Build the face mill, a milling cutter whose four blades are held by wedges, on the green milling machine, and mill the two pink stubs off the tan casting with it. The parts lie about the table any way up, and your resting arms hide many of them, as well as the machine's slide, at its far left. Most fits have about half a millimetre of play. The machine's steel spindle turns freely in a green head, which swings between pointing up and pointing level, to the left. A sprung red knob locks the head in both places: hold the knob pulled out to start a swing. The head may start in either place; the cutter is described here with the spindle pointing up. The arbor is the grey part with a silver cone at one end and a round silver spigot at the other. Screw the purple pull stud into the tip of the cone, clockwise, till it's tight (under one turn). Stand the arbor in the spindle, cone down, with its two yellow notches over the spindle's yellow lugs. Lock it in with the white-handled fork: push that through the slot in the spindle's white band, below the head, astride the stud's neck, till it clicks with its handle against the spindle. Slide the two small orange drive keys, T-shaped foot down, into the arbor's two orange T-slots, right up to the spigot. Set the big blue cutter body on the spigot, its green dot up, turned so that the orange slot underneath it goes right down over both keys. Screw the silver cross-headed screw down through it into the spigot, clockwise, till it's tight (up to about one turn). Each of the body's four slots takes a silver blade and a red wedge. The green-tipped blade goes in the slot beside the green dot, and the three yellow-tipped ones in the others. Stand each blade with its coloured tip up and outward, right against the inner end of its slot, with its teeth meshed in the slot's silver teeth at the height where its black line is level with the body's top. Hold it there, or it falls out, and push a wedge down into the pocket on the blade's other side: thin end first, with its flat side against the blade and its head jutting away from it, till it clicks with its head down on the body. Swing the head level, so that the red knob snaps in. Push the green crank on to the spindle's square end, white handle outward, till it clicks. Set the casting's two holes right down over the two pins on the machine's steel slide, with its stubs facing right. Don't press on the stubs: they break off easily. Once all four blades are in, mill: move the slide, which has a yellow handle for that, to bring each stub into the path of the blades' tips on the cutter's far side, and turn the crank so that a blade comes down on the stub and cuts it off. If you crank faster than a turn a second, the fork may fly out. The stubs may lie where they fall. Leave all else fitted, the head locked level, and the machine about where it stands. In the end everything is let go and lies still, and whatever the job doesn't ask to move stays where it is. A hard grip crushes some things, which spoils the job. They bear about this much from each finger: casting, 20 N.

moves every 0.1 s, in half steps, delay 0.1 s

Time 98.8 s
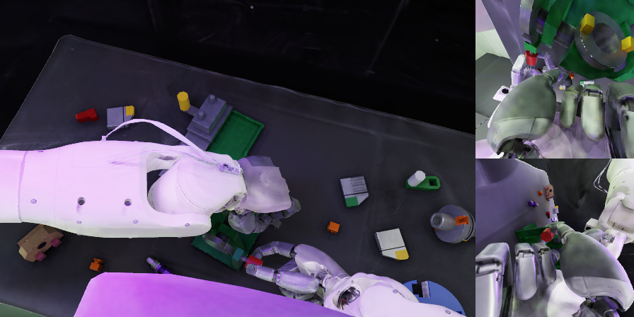C566 R508668276403525505476414455020e608606214 L516664294509599488576502565000e412593282

R500500500500500500521 L502490500
R500500500500500500515 L502490500
L502490500
L502492498
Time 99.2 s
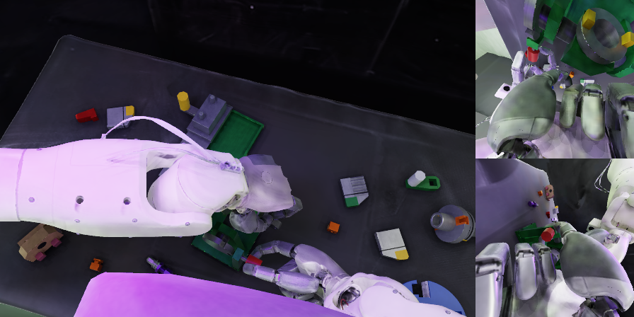C566 R508668276403525504476414455036e608606214 L516662294509599488576502565000e412592282

L502494498
L502494500
L502492500
L502492500
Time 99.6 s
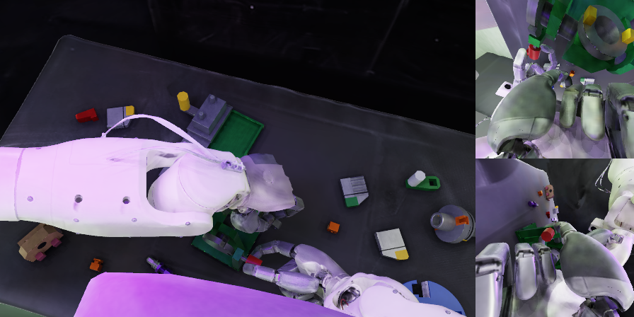C566 R508668276403525504476414455036e608606214 L517660294509599488576502565000e412592283

L502494500
L502494498
L502492498
L502492500
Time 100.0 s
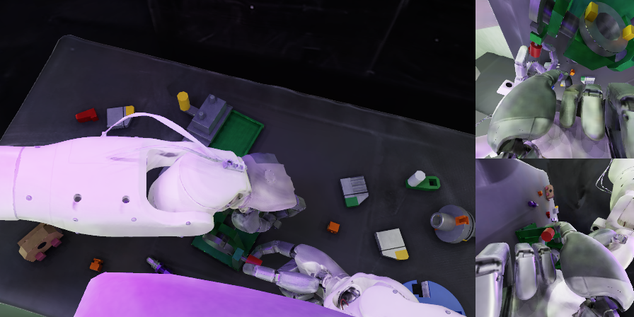C566 R508668276403524504476414455036e608606214 L517659293509599488576502565000e412591283

L502492500
L502494500
hold
hold
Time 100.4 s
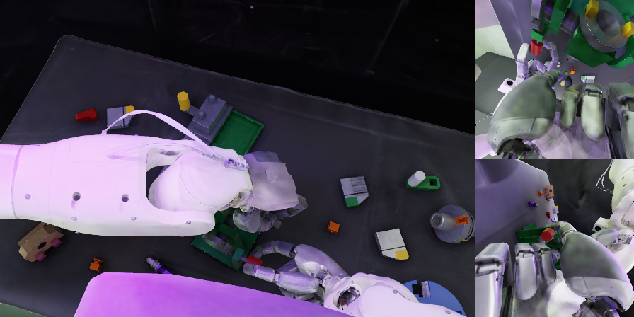C566 R508668276403524504476414455036e608606213 L518658293509599488576502565000e412591283

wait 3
R508498500 L489494505499498496500
R516496500 L480490511498496492500
R518494500 L476490513496496493500
R518494500 L476490512496496493500
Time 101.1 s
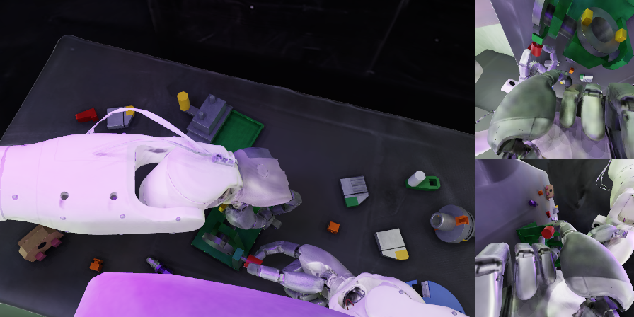C566 R511668276403525504476414455036e609605212 L515656295512598487575500566000e409590281

R518494500 L476490512496496493500
R518494500 L476490512497496495500
R518494500 L478490511496496493500
R512496499 L487494507
